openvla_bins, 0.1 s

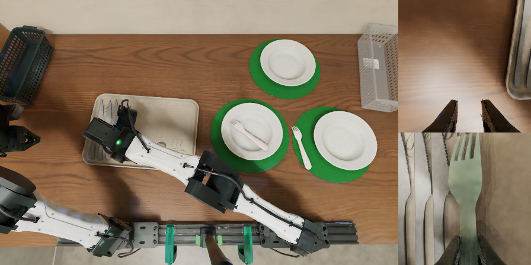R -270 4 800, -33 -17 93, 91 21 36, 14. L -494 22 691, 24 5 97, 97 -9 -23, 22. Camera 785, 1 -33 -95

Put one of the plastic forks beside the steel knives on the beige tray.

128 128 128 128 128 128 24 128 128 128 128 128 128 59
